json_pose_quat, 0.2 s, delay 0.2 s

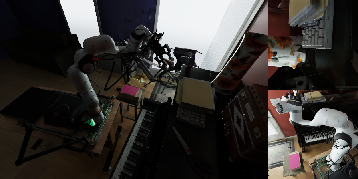R 220 -582 662, -54 -74 -40, 3 46 -89, 52. Camera -556 -518 1102, 69 17 -70, 23 -97 0
{"arm": {"position": [0.220, -0.582, 0.662], "rotation": [0.232, -0.159, -0.821, 0.497], "gripper": 0.052}}

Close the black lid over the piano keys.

{"arm": {"position": [0.255, -0.548, 0.642], "rotation": [0.206, -0.150, -0.812, 0.525], "gripper": 0.047}}
